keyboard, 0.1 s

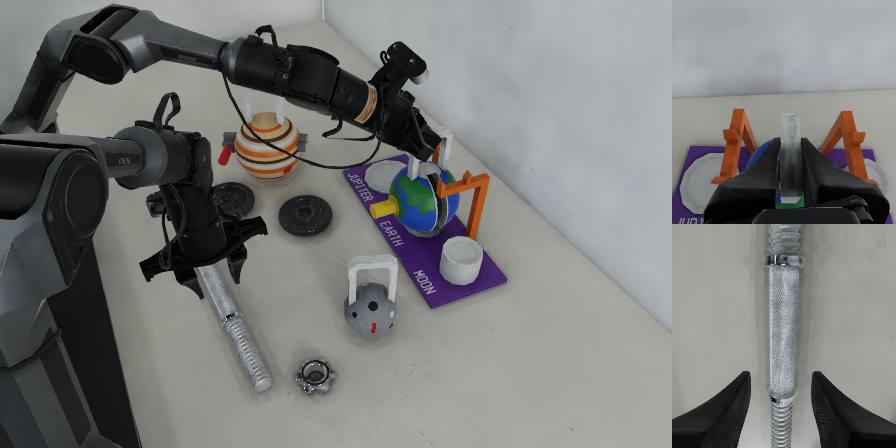R -175 599 491, 3 100 2, 88 -4 47, 46. L 127 483 662, 73 61 30, 39 -1 -92, 14. Camera 669, -1 71 71, 100 1 0

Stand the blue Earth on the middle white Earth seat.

L> x14
